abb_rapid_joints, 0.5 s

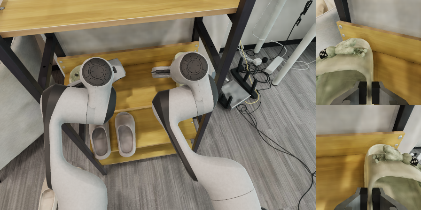R joints -13 -20 20 -92 -4 112 59, 513 -166 757, 64 -8 -76, -12 -99 1, 6. L joints 25 -16 -34 -85 9 108 14, 529 143 754, 61 19 -77, 34 -94 4, 6. Camera -1 7 1328, 55 -10 -83, -17 -98 0
T_ROB_R: MoveAbsJ [-12.8,-19.7,19.6,-91.5,-3.5,112.0,59.5], vmax, fine, tool0;
T_ROB_R: g_MoveTo 5.9;
T_ROB_L: MoveAbsJ [25.4,-15.9,-34.2,-85.3,8.9,107.8,13.8], vmax, fine, tool0;
T_ROB_L: g_MoveTo 5.9;

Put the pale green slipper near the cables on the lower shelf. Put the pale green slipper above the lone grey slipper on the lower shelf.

T_ROB_R: MoveAbsJ [-12.4,-21.3,19.9,-91.7,-3.4,110.4,60.0], vmax, fine, tool0;
T_ROB_R: g_MoveTo 0.0;
T_ROB_L: MoveAbsJ [25.0,-16.6,-34.8,-84.5,9.1,106.1,12.9], vmax, fine, tool0;
T_ROB_L: g_MoveTo 0.0;
